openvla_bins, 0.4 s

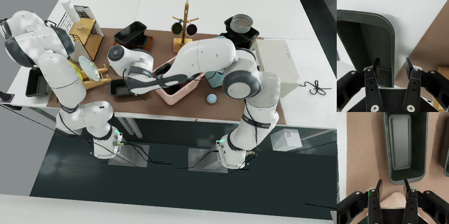R -206 -167 937, -2 19 98, -8 -98 19, 43. L -848 -298 1078, -20 73 65, 93 -6 36, 49. Camera 951, 1 -42 -91

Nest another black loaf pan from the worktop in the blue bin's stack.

109 142 144 130 125 119 140 128 128 128 128 128 128 143
